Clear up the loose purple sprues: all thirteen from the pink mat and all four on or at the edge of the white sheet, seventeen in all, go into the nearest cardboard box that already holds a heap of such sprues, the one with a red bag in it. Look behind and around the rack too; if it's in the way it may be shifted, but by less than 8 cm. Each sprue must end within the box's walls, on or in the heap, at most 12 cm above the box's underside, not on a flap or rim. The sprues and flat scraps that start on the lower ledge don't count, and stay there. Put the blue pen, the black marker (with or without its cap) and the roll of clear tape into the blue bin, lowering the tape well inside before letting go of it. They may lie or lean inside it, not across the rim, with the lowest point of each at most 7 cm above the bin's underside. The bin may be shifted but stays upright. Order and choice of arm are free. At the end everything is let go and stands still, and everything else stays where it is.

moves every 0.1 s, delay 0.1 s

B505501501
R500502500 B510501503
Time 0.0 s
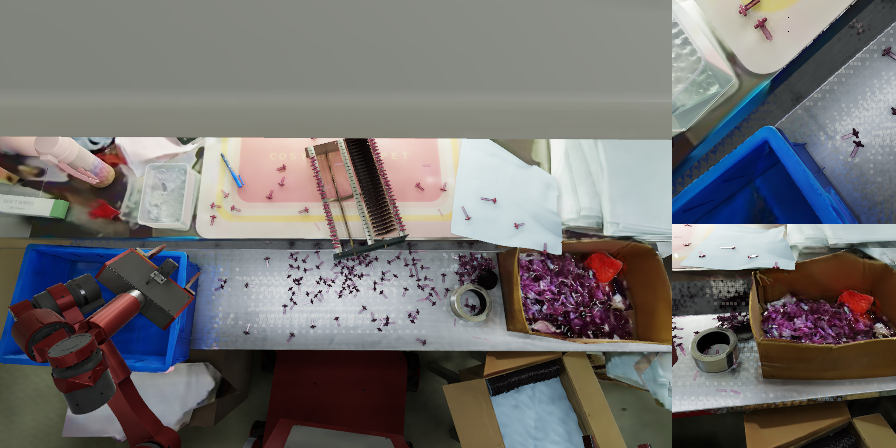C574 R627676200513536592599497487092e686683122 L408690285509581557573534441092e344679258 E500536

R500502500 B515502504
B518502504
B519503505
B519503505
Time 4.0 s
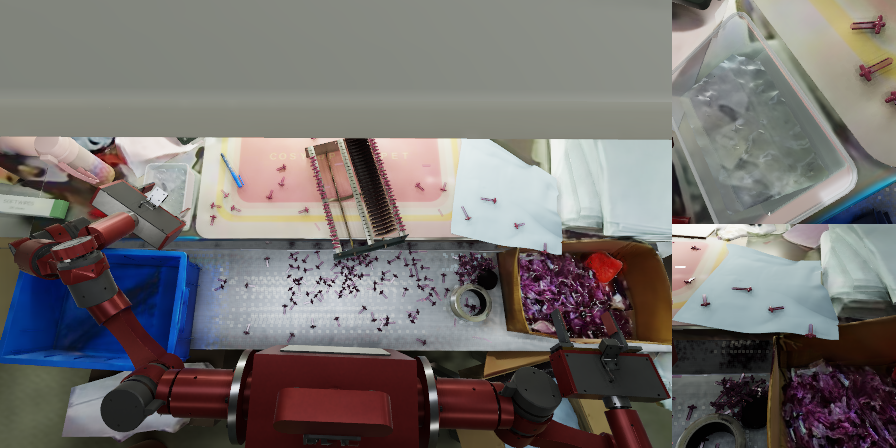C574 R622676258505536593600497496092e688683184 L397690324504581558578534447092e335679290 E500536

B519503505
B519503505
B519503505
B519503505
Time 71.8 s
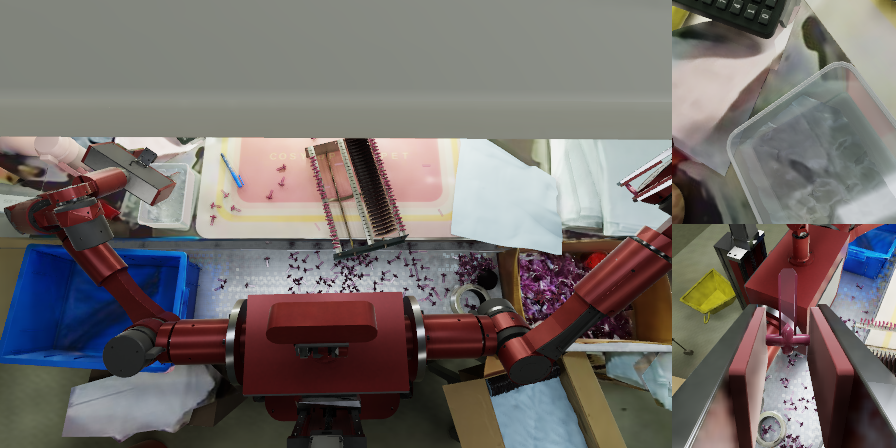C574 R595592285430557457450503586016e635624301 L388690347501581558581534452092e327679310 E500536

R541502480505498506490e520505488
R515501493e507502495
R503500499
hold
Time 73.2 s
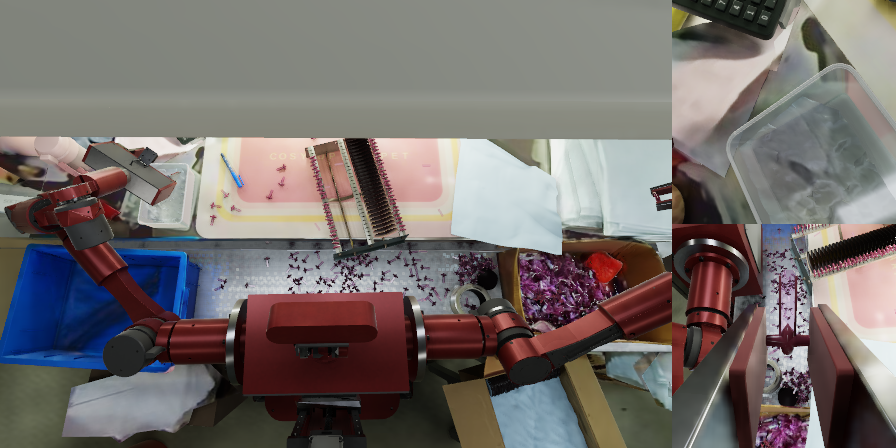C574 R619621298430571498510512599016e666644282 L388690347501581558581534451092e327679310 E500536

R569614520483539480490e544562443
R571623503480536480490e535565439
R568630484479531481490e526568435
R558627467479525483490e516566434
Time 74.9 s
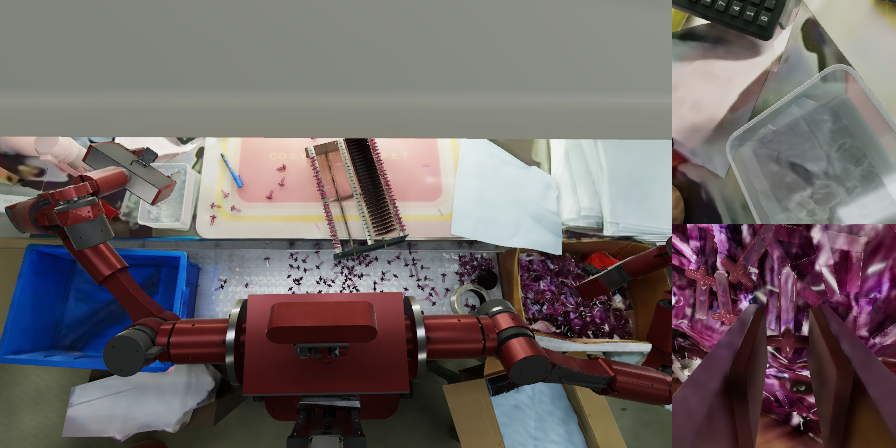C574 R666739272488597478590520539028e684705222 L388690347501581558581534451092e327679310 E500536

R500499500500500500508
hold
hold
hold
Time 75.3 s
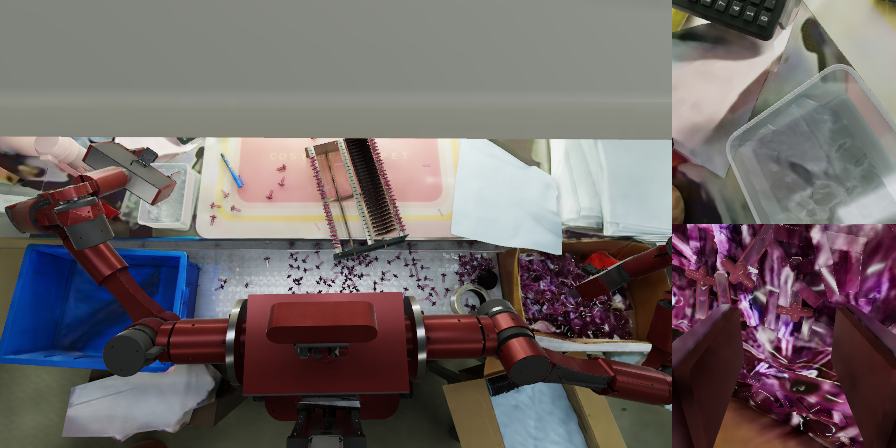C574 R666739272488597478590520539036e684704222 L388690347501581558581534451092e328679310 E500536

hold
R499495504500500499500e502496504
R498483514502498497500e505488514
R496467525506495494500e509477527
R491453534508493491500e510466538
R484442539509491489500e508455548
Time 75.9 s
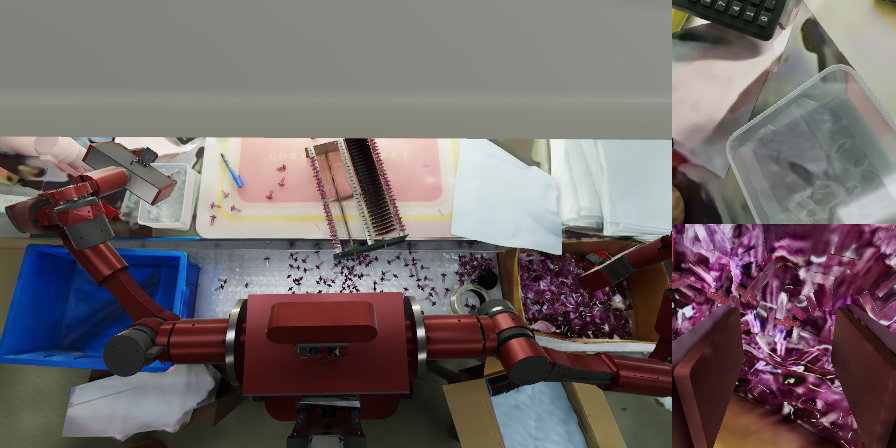C574 R665728280495599483589512544036e686697231 L388690347501581558581534451092e328679310 E500536

R476433540511489487500e503446555
R468429537512488486500e496439558
R460429531512487485500e487434557
R455433523512486485500e478434553
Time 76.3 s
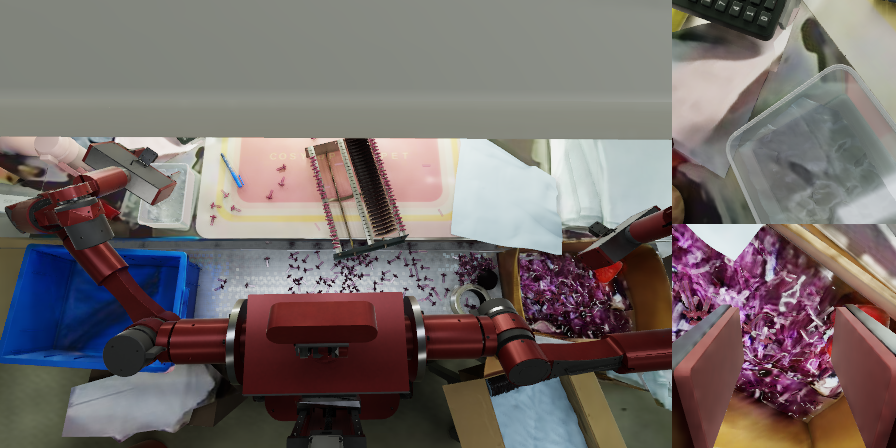C574 R652700296515599501581487557036e685674253 L388690347501581558581534451092e328679310 E500536

R453439515511486486500e471436548
R453447509510487486500e466440541
R457458503509488487500e464447533
R463467500508490489500e467457525
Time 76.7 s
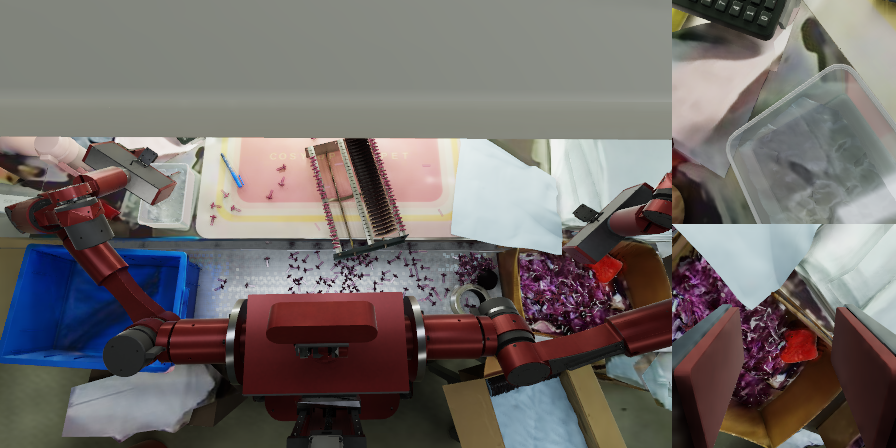C574 R632675301533592522564462567036e673648272 L388690347501581558581534451092e327679310 E500536

R473477499505493492500e473469517
R484487499503496495500e484482509
R494496499e494494503
hold
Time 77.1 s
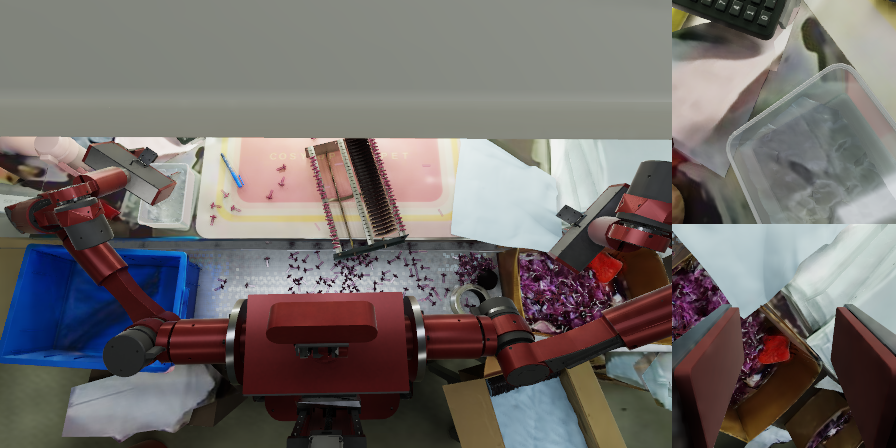C574 R622667301539586531553451569036e663636279 L388690347501581558581534451092e327679310 E500536

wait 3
R497499502500500501500e499499502
R489495508500501503500e493495507
R477491517501503504500e484489515
R465489525502504506500e475485523
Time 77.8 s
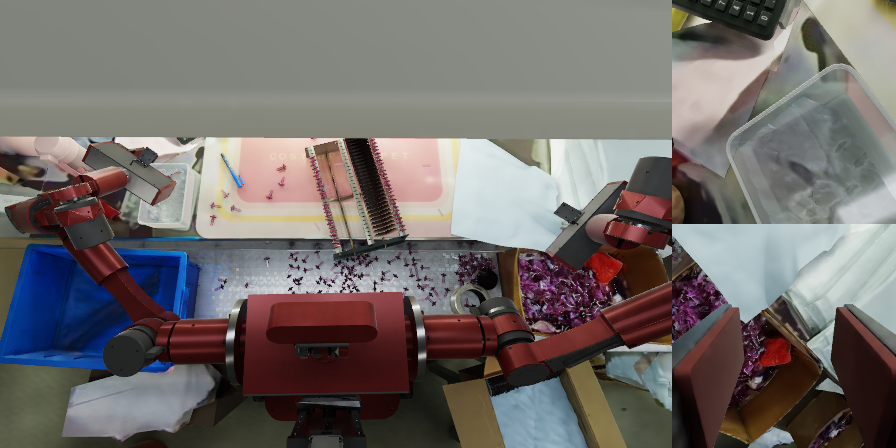C574 R619665303538587531555452568036e660634281 L388690347501581558581534451092e327679310 E500536

R453487531502505508500e467483529
R441487537501506509500e457481534
R431490541501508510500e449483538
R421494544501510511500e441486541
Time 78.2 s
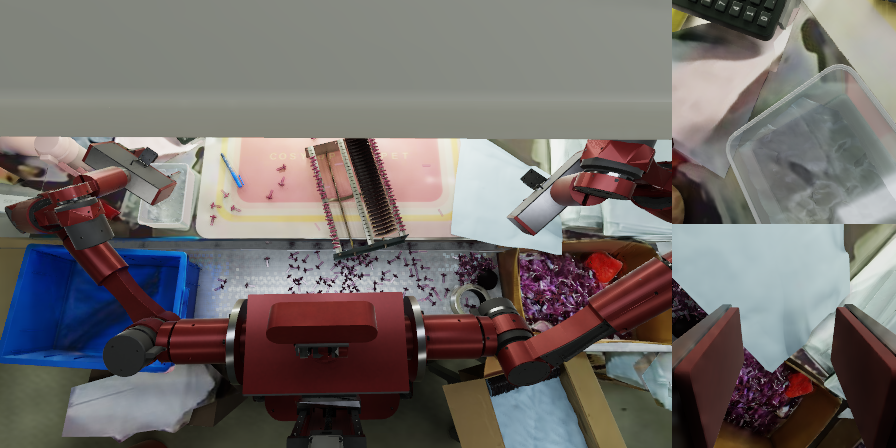C574 R597660317529591531568458561036e644627293 L388690347501581558581534451092e328679310 E500536

R412499546500511512500e433490541
R405505544500512512500e427496540
R400513541499513512500e421503537
R397521538498514511500e417509533
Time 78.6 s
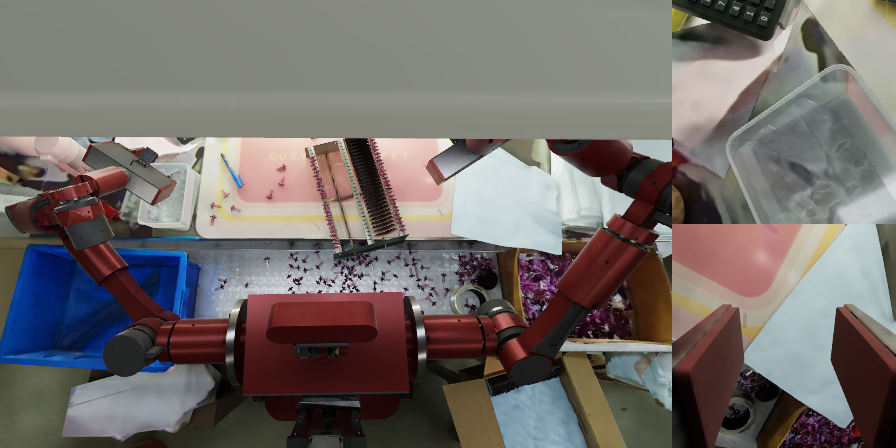C574 R552661337515595526586475543036e610625311 L388690347501581558581534451092e328679310 E500536

R397529533498515510500e415515526
R398537526498516509500e415521519
R403542519498516508500e417526512
R407547512498515507500e419530505
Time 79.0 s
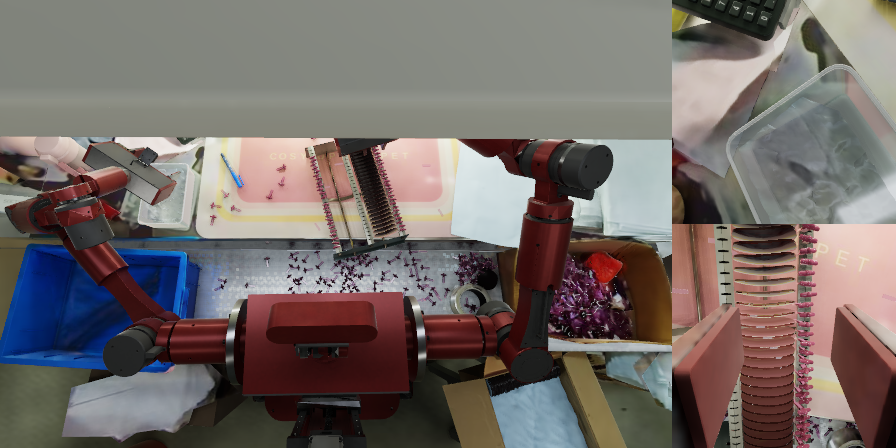C574 R508675349506598521597489520036e575632319 L388690347501581558581534451092e327679310 E500536

R416549505499515505500e425531498
R425550499499514504500e432531491
R433549493499512503500e439530487
R444544491499512503500e449527485
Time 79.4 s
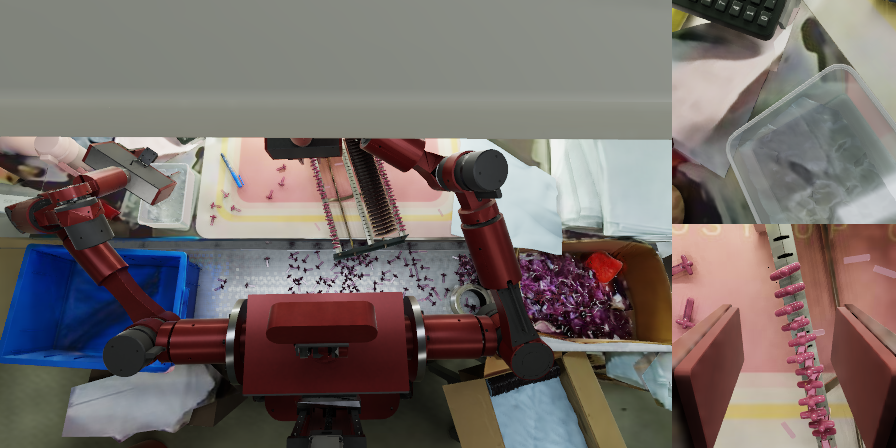C574 R475696349504598518600497498036e546644316 L388690347501581558581534451092e327679310 E500536

R455539488499510502500e458524485
R466531488500507501500e467519486
R476523491500505501500e477513489
R486513494e487508493
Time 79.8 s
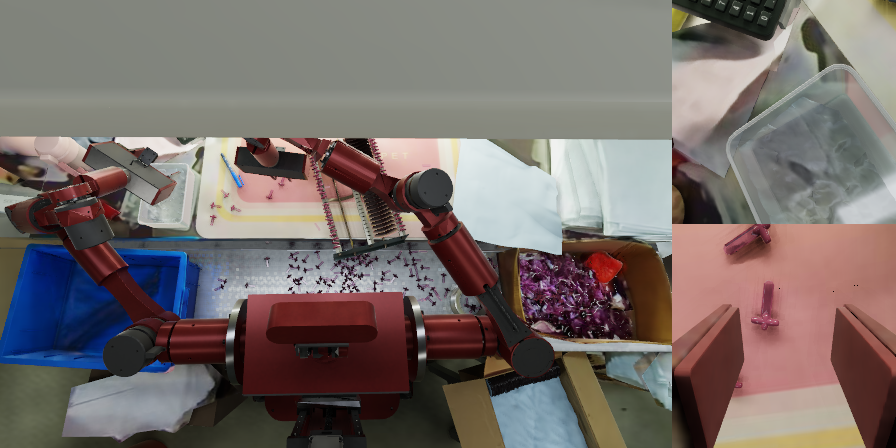C574 R460710345503598517599500485036e532653311 L388690347501581558581534451092e327679310 E500536

R495505497e495503497
hold
hold
hold
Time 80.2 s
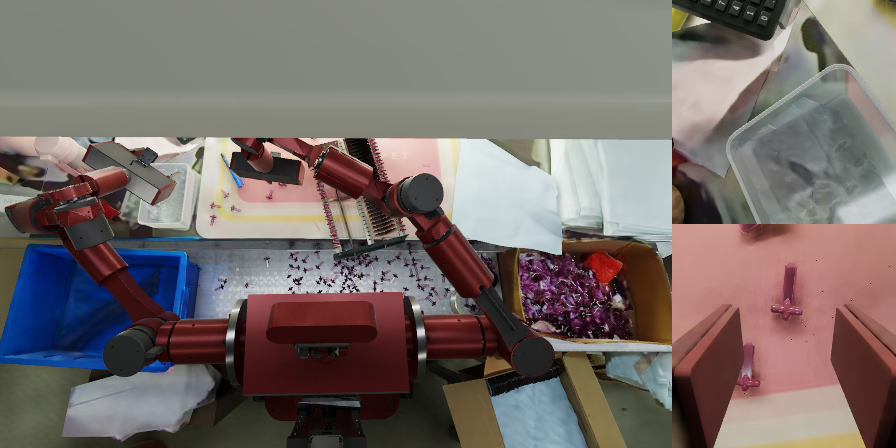C574 R459711344503599517599500485036e530655310 L388690347501581558581534451092e327679310 E500536

hold
R500505502
R501510505
R501512505
R501512504
R501507502
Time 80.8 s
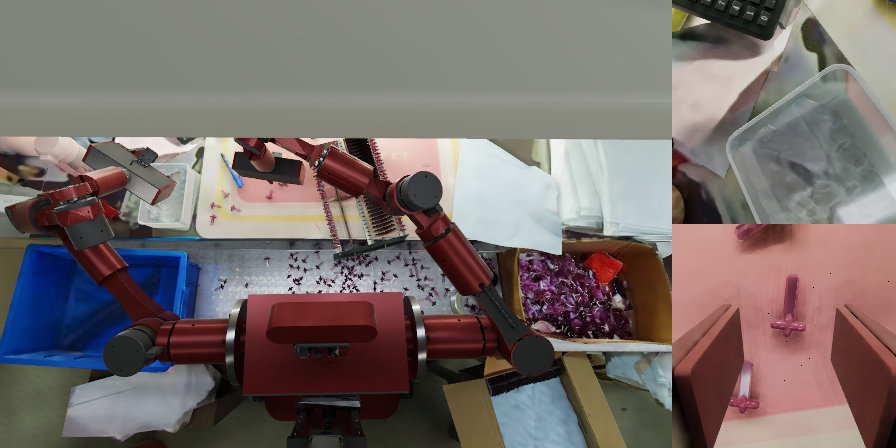C574 R459715346503599517599500485036e530656311 L388690347501581558581534451092e327679310 E500536

R501506501
R500509502
R500508502
R500505500
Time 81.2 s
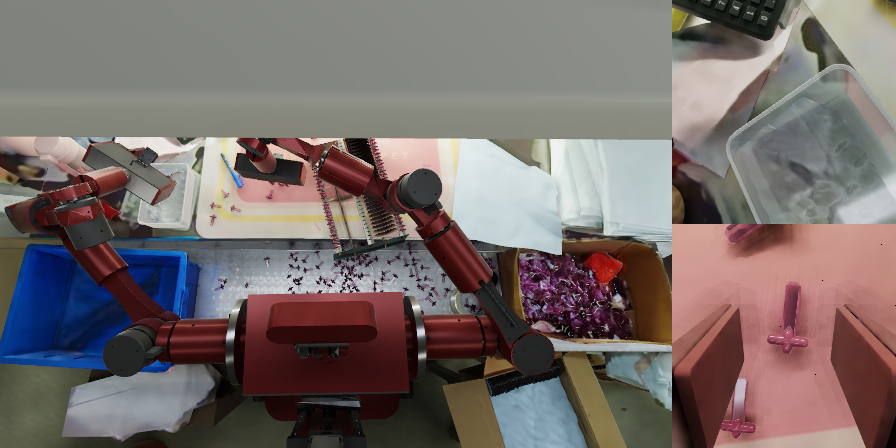C574 R459718347503599517599500485036e531658313 L388690347501581558581534451092e327679310 E500536

R500505500
R501503501500500500464
R501501500500500500464
R500500500500500500484
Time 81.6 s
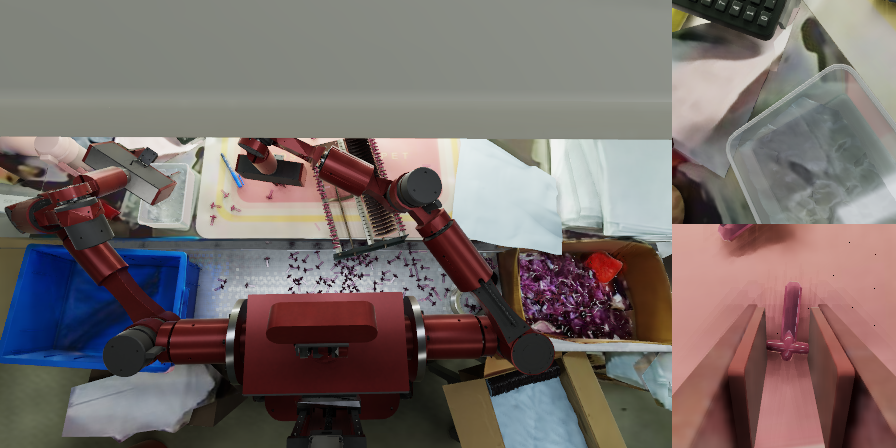C574 R459720347503599517599500485017e531659314 L388690347501581558581534451092e327679310 E500536

R500500500500500500484
R500500500500500500484
R500494499
R499488498
R499489499
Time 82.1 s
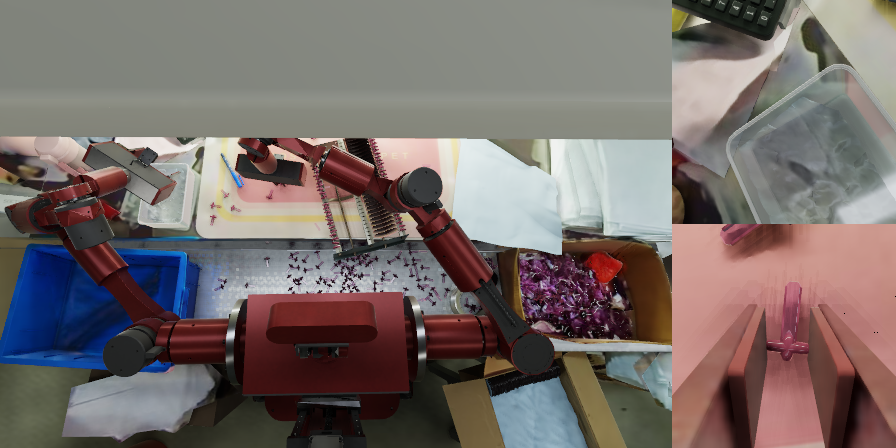C574 R459717347503598517599500485017e531658313 L388690347501581558581534451092e327679310 E500536

R500489498
R500487497
R500489498
R499495499
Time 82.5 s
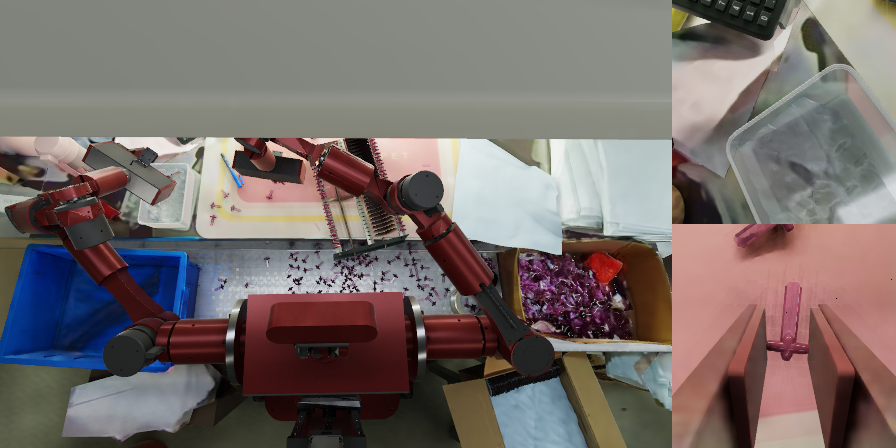C574 R459713346503598517599500484017e530655311 L388690347501581558581534451092e327679310 E500536

hold
hold
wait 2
R505495503501499499490e502496500
R517482511504497497490e512486502
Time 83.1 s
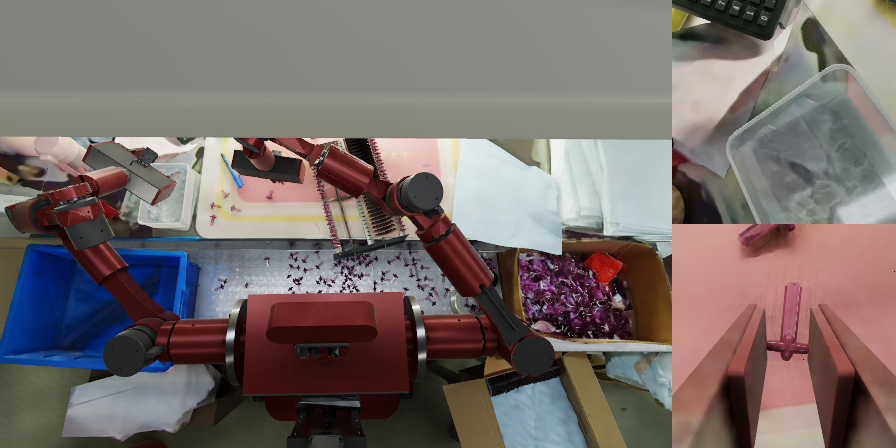C574 R459712346503598517599500485017e531653310 L388690347501581558581534451092e327679310 E500536

R534466520508494495490e525471503
R553450525510492492490e539456502
R574437525511492488490e551445495
R593431518510493485490e562437486
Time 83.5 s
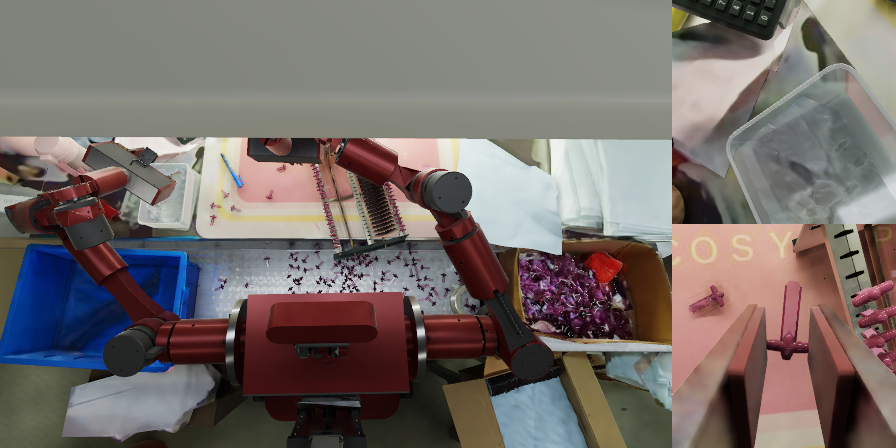C574 R477695354510595529599491495017e543640310 L388690347501581558581534451092e327679310 E500536

R610428505508495483490e572432472
R627429488504497482490e581431455
R637437468498501483490e586438440
R641449448493504487490e588449426
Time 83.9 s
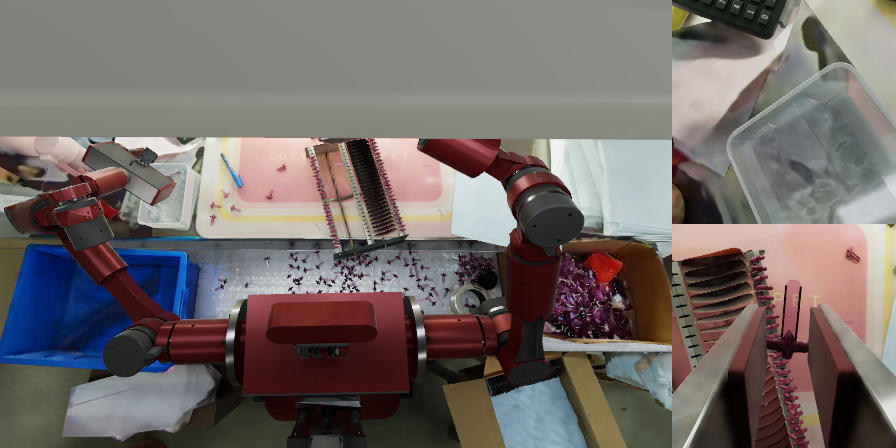C574 R526666354532587539594465502017e574613296 L388690347501581558581534452092e327679310 E500536

R634466430489505492490e588464417
R621482416485506498490e585481414
R603498409483505504490e578496415
R582513411483503508490e570509421
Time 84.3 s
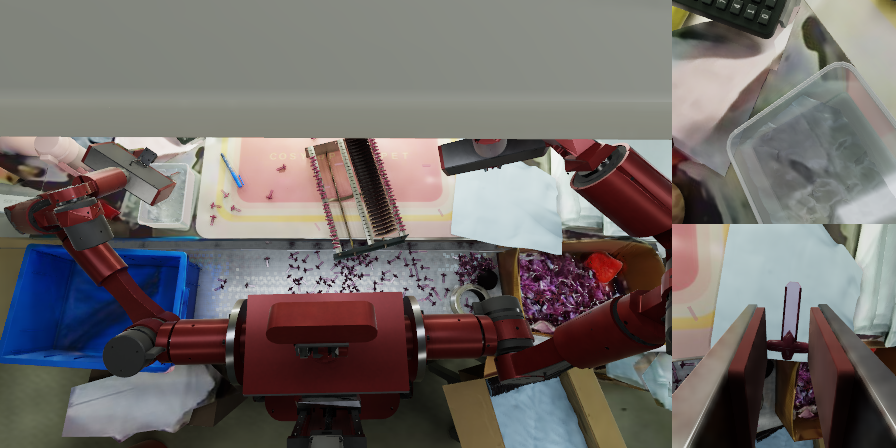C574 R587655319542589516590457505017e614600261 L387690347501581558581534452092e327679310 E500536

R559520419484501511490e559517433
R540522433487499512490e547521448
R525519451490499510490e533519463
R513511472494499506490e519512480
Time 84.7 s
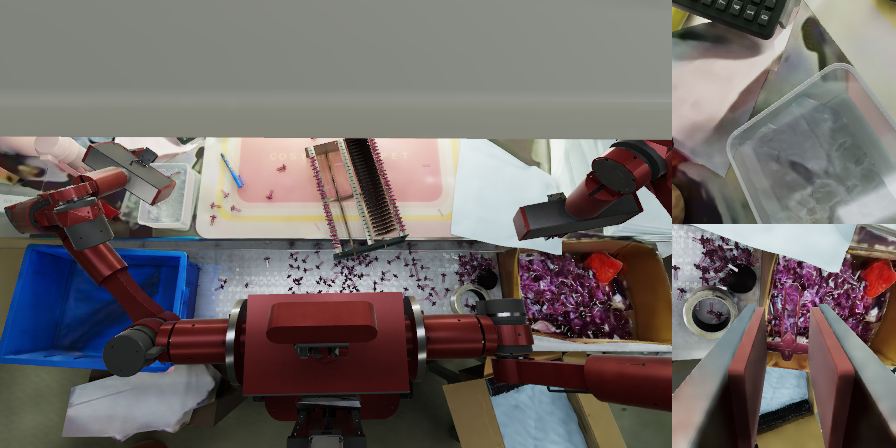C574 R608663290528596496595473512017e635605238 L388690347501581558581534451092e327679310 E500536

R504504490e507505493
hold
hold
hold
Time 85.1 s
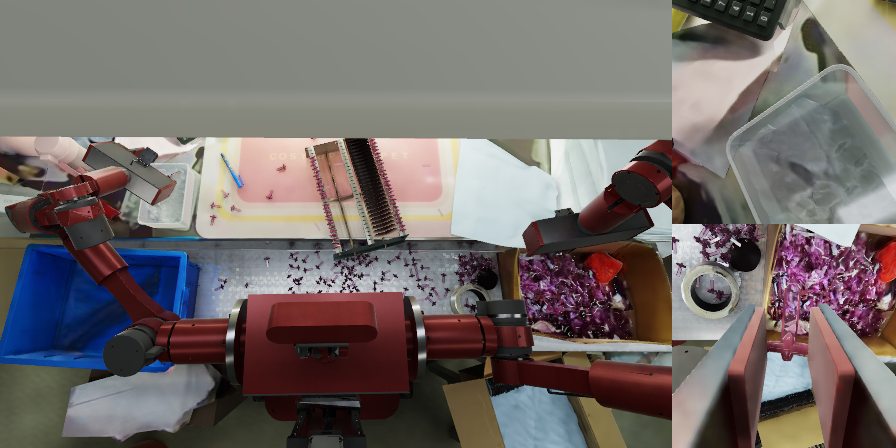C574 R609664287526596494596475514017e641609234 L388690347501581558581534451092e328679310 E500536

hold
R509508501e506504500
R533531503497499501490e524515499
R558562500492496502490e545530499
R570590490488493504490e558545498
R565611475485488507490e562557496
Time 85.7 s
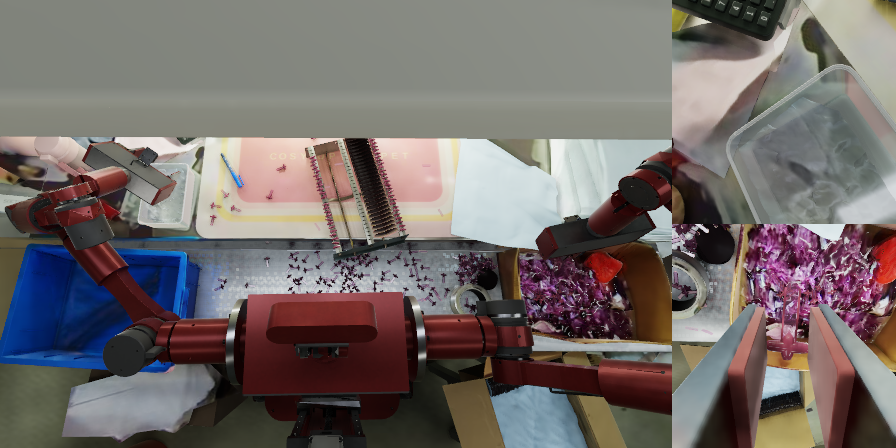C574 R631689286525596485595479522017e655620233 L388690347501581558581534451092e327679310 E500536

R547617462484483509490e557563495
R526609454485481511490e547562495
R508586457488483511490e534552495
R499551471493489507490e519533497
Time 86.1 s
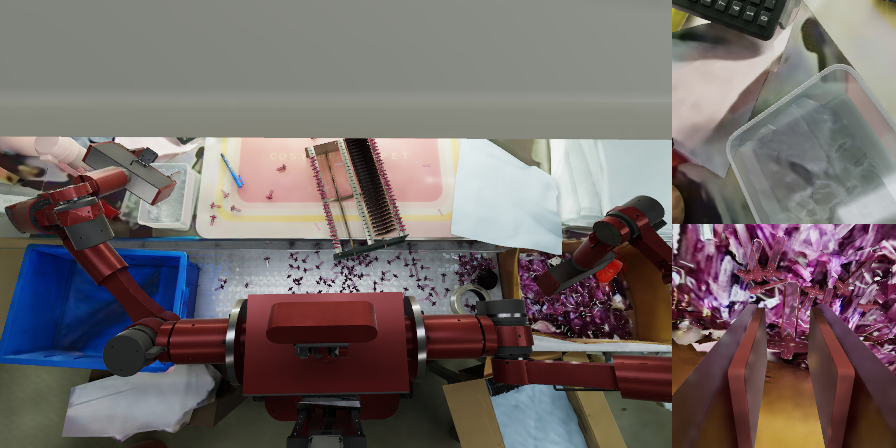C574 R645730271519594471588497547017e673639232 L388690347501581558581534451092e327679310 E500536

R498518489498496503490e507513498
R499503498
hold
hold
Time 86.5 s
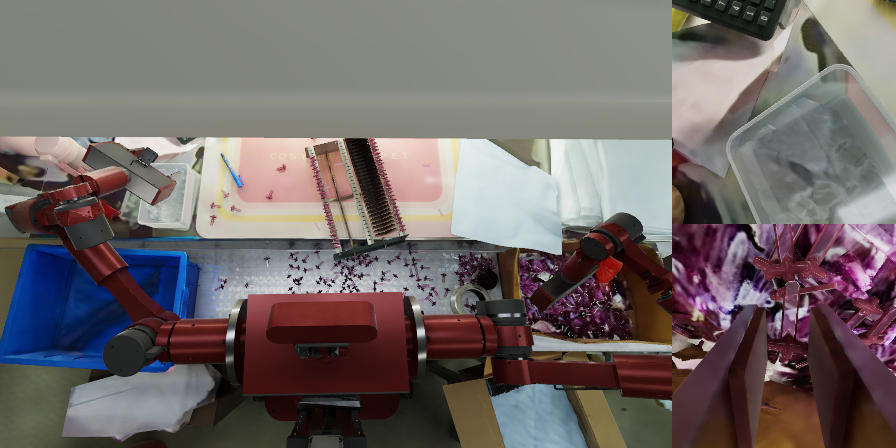C574 R645739266517593468585503553017e678647231 L388690347501581558581534451092e327679310 E500536

hold
R500500501500500500520
R500499501500500500520
R500499500500500500508
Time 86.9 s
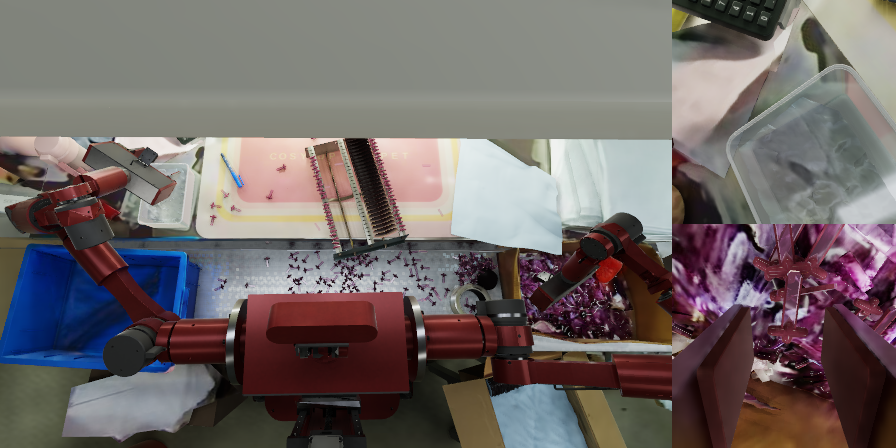C574 R645739266517593468585503553036e678647231 L388690347501581558581534451092e327679310 E500536

hold
hold
hold
hold
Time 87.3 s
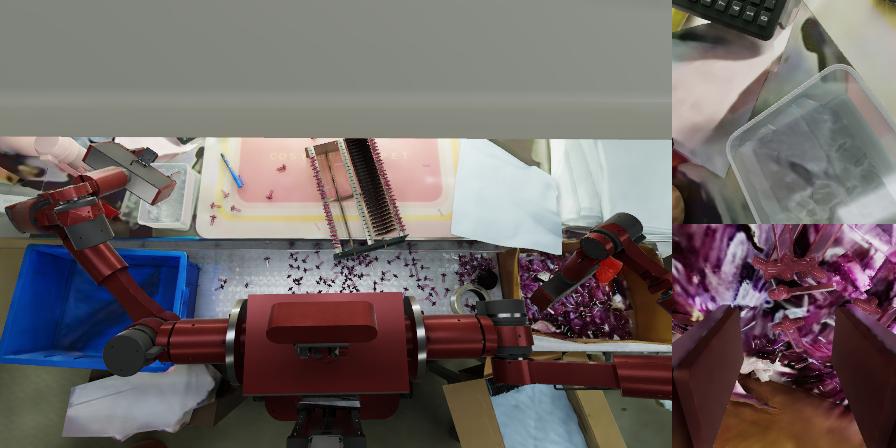C574 R645739266517593468585503553036e677645232 L388690347501581558581534451092e327679310 E500536

R500489503498501499500e496491506
R496462511493504498500e485469522
R486437522489504498500e472450542
R471427532486501499500e463446557
R462437533487499501500e462457561
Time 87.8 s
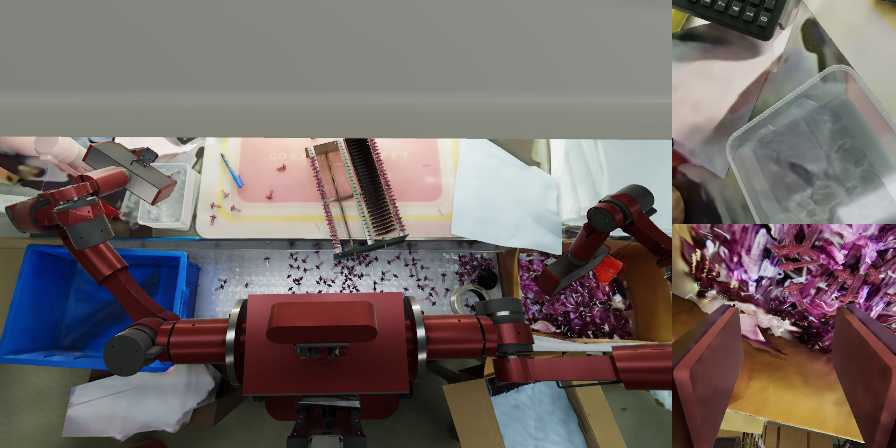C574 R640719273517589457587507549036e670633242 L388690347501581558581534451092e327679310 E500536

R470462522491498502500e473475542
R487485509496499501500e489491517
R498497501
hold
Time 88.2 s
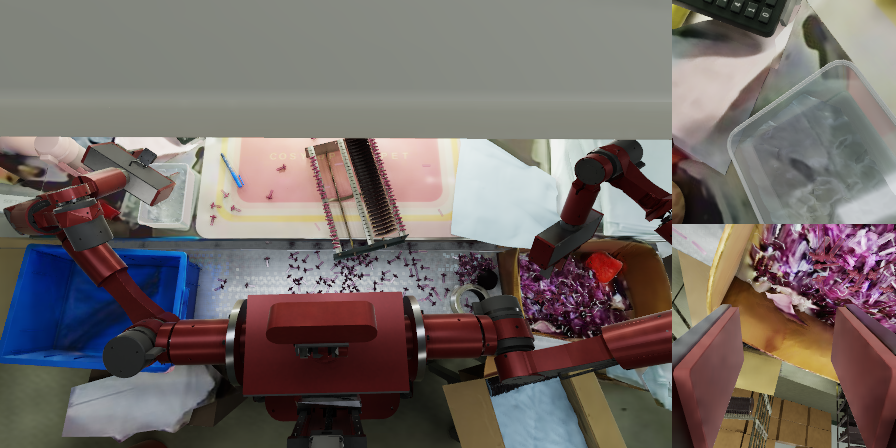C574 R630705282516584449586513550036e659622259 L387690346501581558581534452092e327679310 E500536

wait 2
R497501510502498501500e498499505
R489502536506494504500e494498520
R477503569512488508500e488499538
R462504597516483512500e483502554
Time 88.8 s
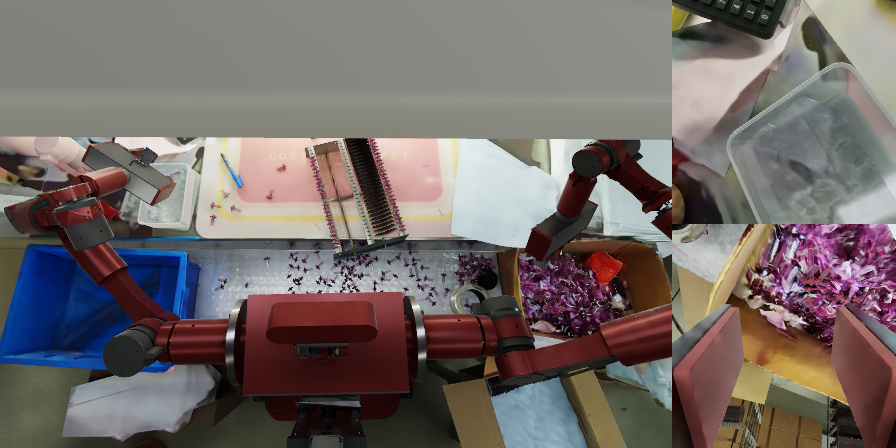C574 R624706297515590458580514559036e656623268 L388690347501581558581534451092e327679310 E500536

R446505616519479516500e478508566
R432505625521477519500e474516571
R422506624520477520500e472526574
R419506617520480521500e471534570
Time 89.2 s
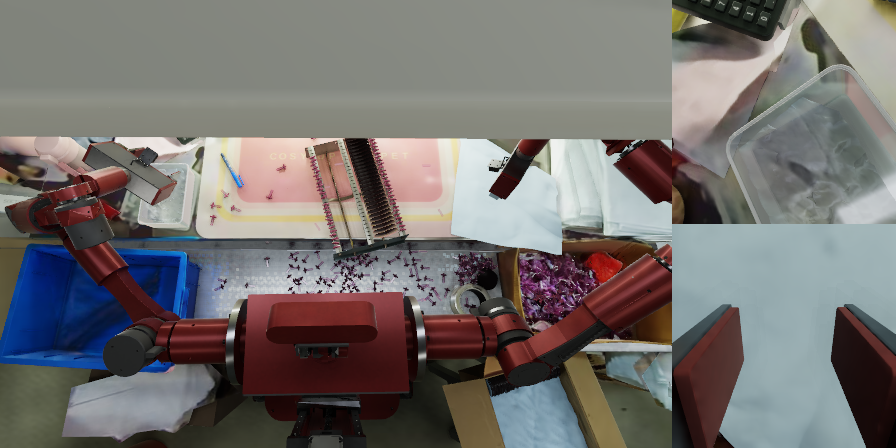C574 R600707342500599486554512583036e647628291 L388690347501581558581534451092e327679310 E500536

R422509602517483520500e473540562
R434507584514487518500e475538551
R453507561510492513500e481532536
R473505534506496507500e489520520
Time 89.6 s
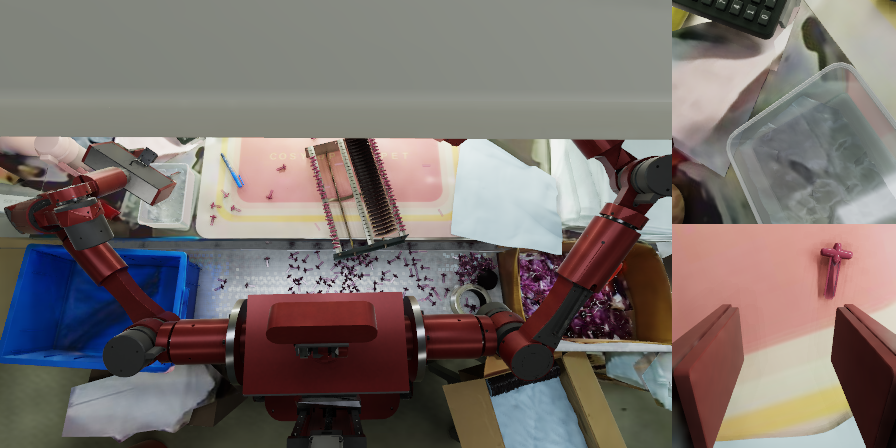C574 R566710386470595508529501596036e636642316 L387690346501581558581534452092e327679310 E500536

R490502512502499503500e497508507
R498501502
hold
hold
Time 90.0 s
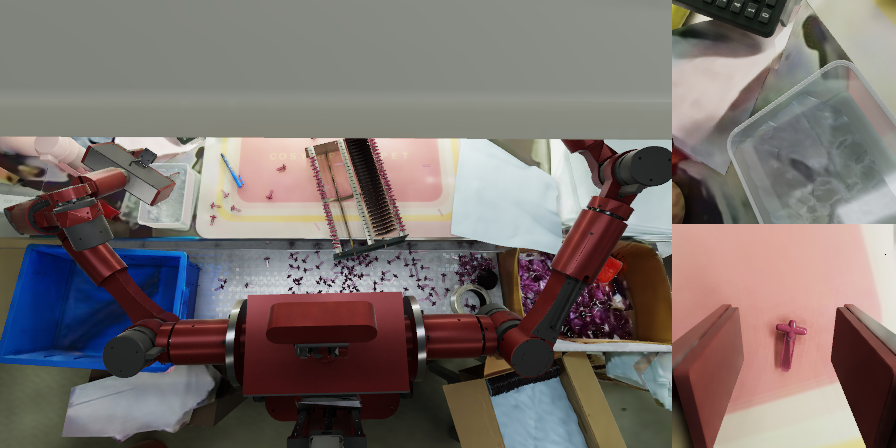C574 R563711389468594509528500596036e633647321 L387690346501581558581534452092e327679310 E500536

hold
R500506501
R500512501
R500513501
R499512502
R499507501
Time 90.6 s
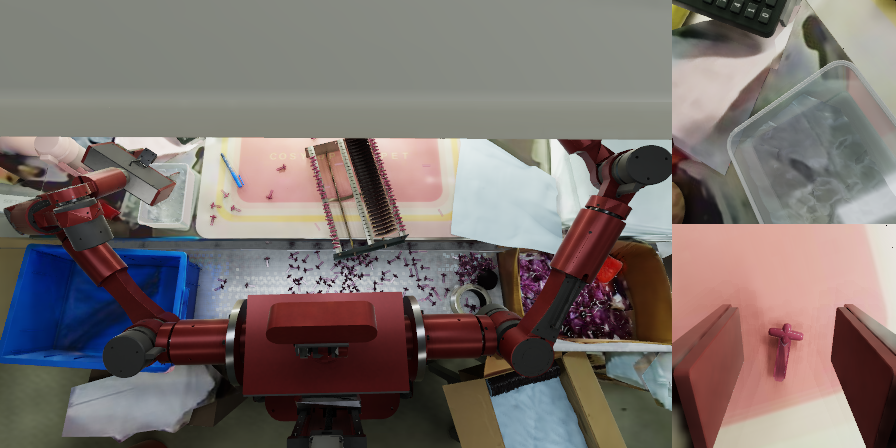C574 R563715390468594510528500596036e634648321 L387690346501581558581534452092e327679310 E500536

R498506500
R497508501
R498507501
R499505500
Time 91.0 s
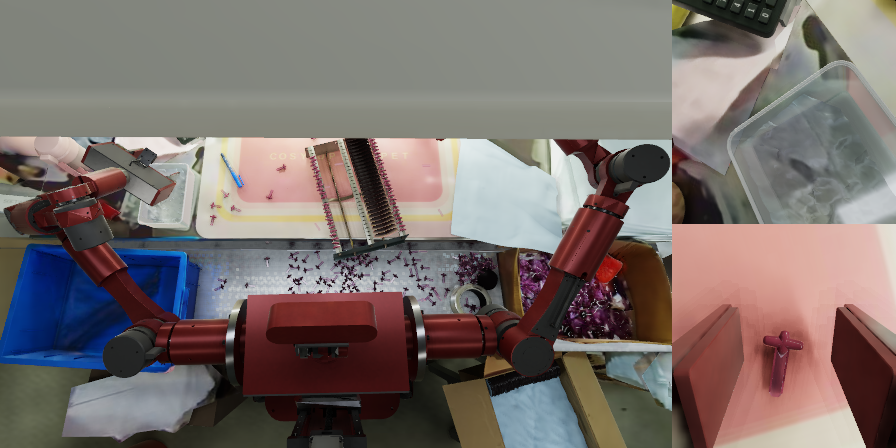C574 R562718391468594510528500596036e634649322 L387690346501581558581534452092e327679310 E500536

R499505500
R499503501500500500464
R500501500500500500464
R500500500501500500484
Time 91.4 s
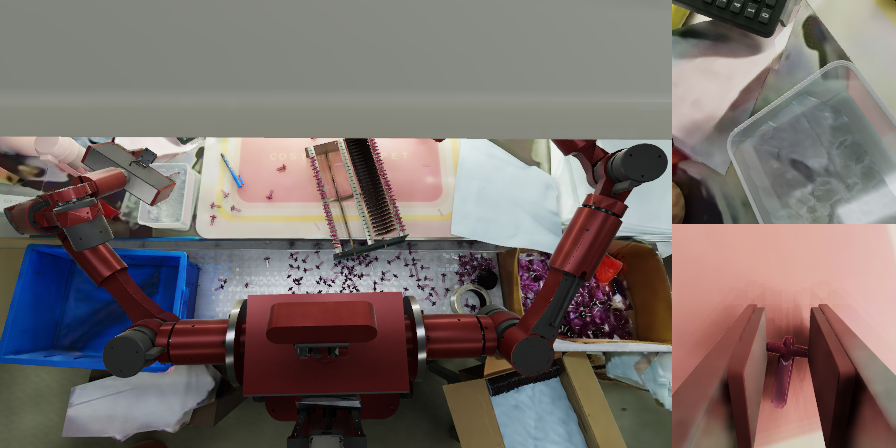C574 R561719391468594510528500596017e634650322 L387690346501581558581534452092e327679310 E500536

R500500500500500500484
R500500500500500500484
R502494500
R504489499
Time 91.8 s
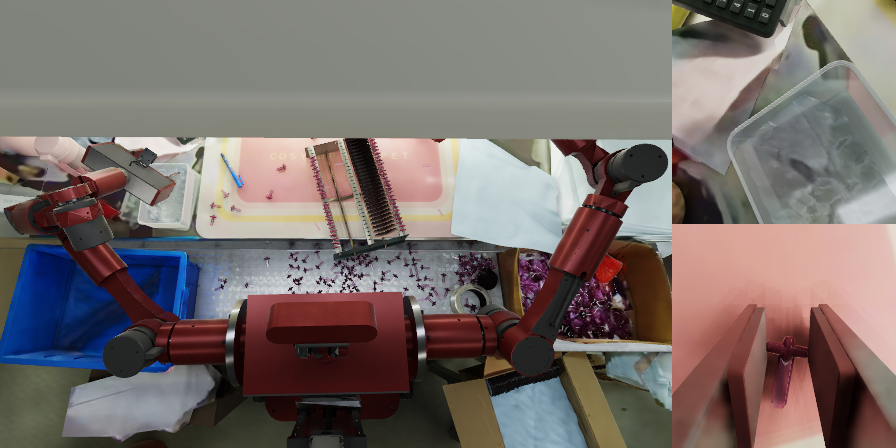C574 R561719390468594510528499596017e634650322 L387690346501581558581534452092e327679310 E500536

R504489499
R504489499
R504488499
R503490499
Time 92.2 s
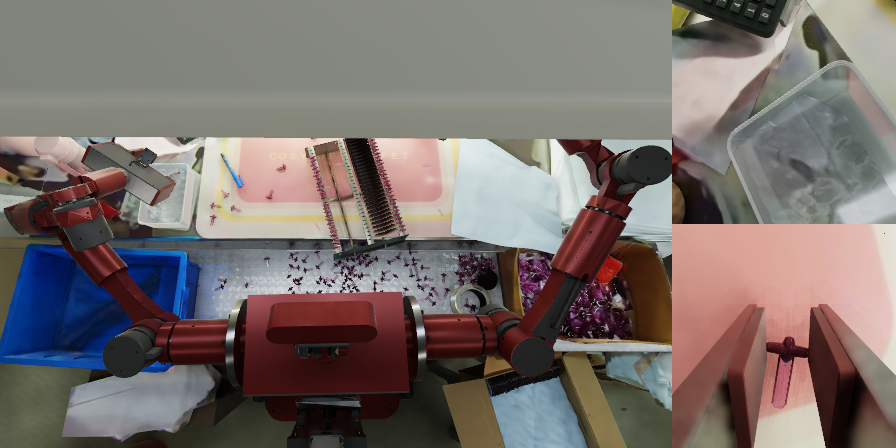C574 R563714390468594510528499596017e634648321 L387690346501581558581534452092e327679310 E500536

R502495499
hold
hold
hold
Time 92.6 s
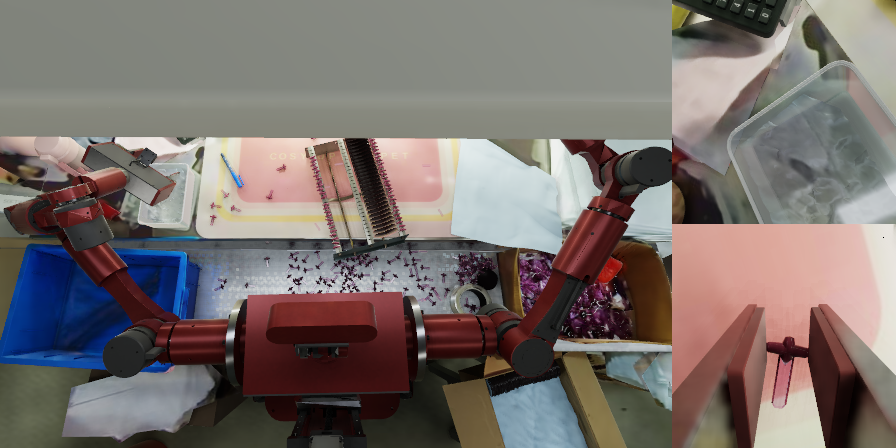C574 R564713390468594510528499596017e635647319 L387690346501581558581534452092e327679310 E500536

hold
R507497493498501499490e504497496
R528492473495505495490e515488483
R554487447490510490490e528478465
R575483423486514486490e538474448
R588482400484518484490e545475433
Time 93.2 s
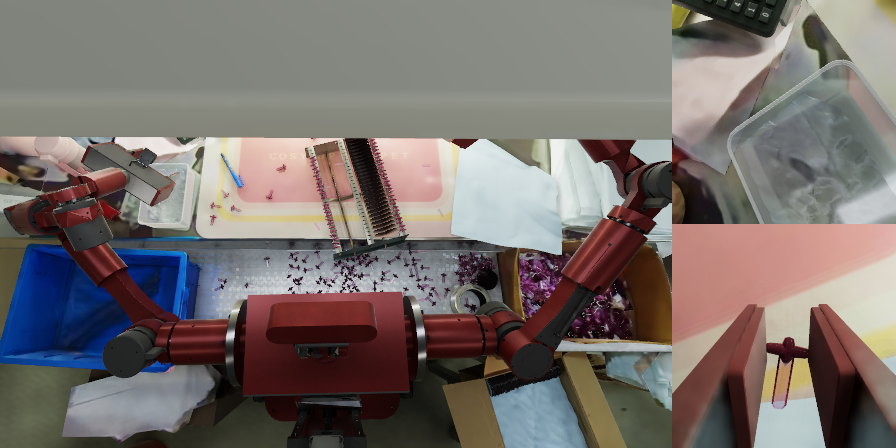C574 R581709373479598502539506592017e643641309 L387690346501581558581534452092e327679309 E500536

R590484384482520483490e548483423
R586488374481521483490e547495419
R574494376482520484490e542506422
R561499384483517485490e536516429
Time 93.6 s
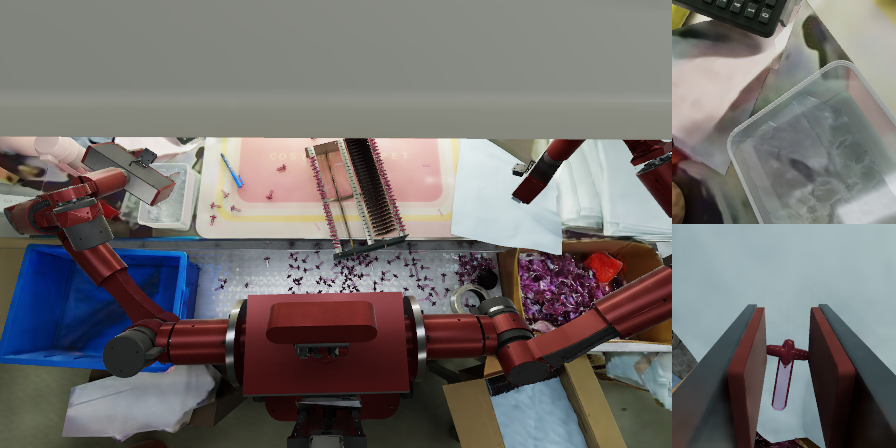C574 R620703323503597477568515572017e663636279 L387690346501581558581534452092e327679310 E500536

R545502403486513488490e528521443
R530504429489508491490e520521459
R516503459494504494490e511514478
R506501485e504506491
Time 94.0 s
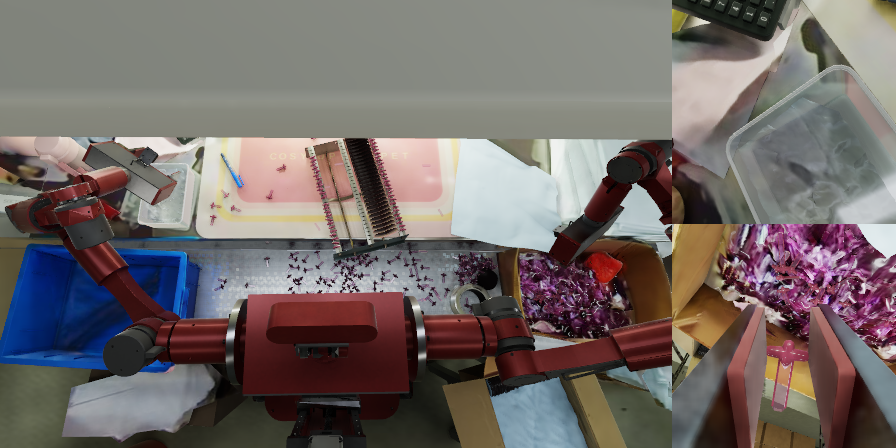C574 R639704286514590458582514555017e675642256 L388690347501581558581534451092e328679310 E500536

R501500498
hold
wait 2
R508509493501503498490e506509490
R527533476506510491490e518532469
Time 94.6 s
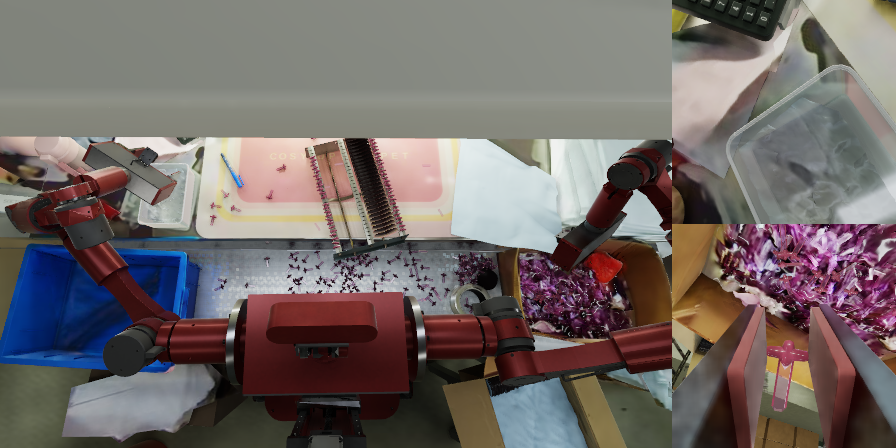C574 R641705283515589457584512553017e678649251 L388690347501581558581534451092e327679310 E500536

R538560464511516485490e527560452
R532576466514516485490e526579454
R517573478514512488490e518580467
R505548491511506493490e509555485
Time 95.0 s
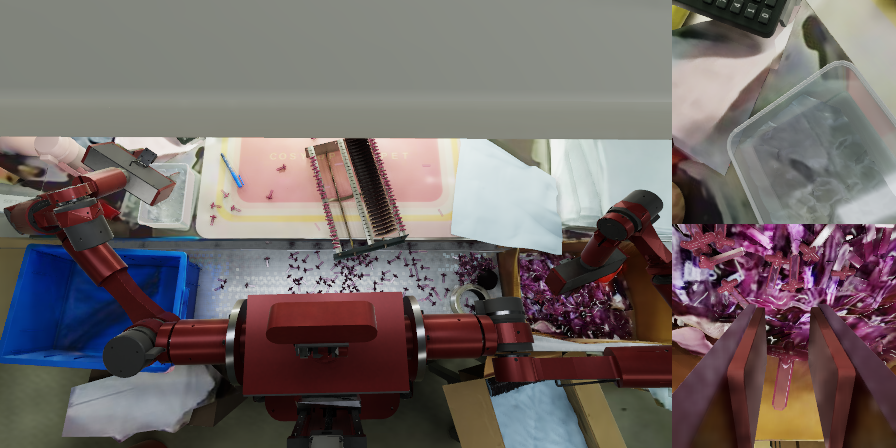C574 R654734270526592469593484532017e686670237 L388690347501581558581534452092e327679310 E500536

R500520497504501498490e503524494
R500504501
hold
hold
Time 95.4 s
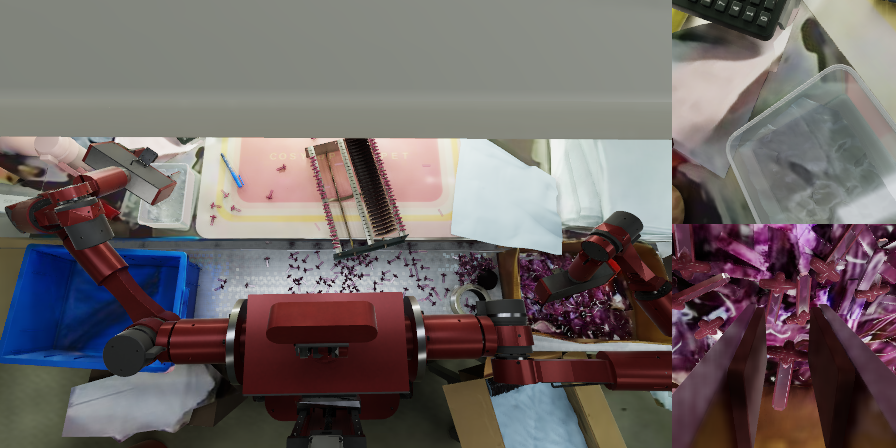C574 R654739268528592472593481531017e688680234 L388690347501581558581534451092e328679310 E500536

hold
R500499500500500500520
R500498500500500500520
R500499500500500500508
